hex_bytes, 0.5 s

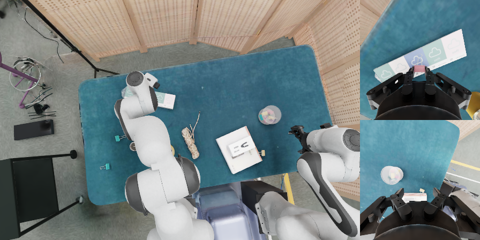R 534 970 16, 0 100 0, 41 0 -91, 85. L -178 1134 250, 0 100 -4, 82 -2 -57, 29. Camera 1181, 0 99 12, 100 0 0

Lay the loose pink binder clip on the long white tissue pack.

80080080080080080001080580180480A805800FEB
